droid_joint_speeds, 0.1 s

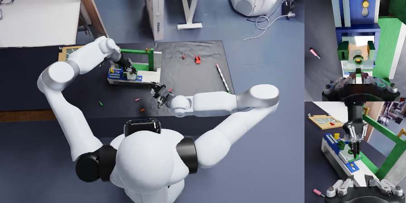R joints 29 32 -88 137 80 -17 42, 440 -41 174, 72 43 -54, 64 -71 29, 25. L joints 132 69 -69 -67 109 2 -57, 557 45 120, -9 -48 -87, 98 -19 0, 12. Camera -28 -21 1167, 34 -2 -94, -9 -100 -1

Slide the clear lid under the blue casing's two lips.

[0.00, 0.00, 0.00, 0.00, 0.00, 0.00, 0.00, 0.72, -0.01, -0.02, 0.01, 0.01, 0.00, 0.01, -0.02, 1.00]
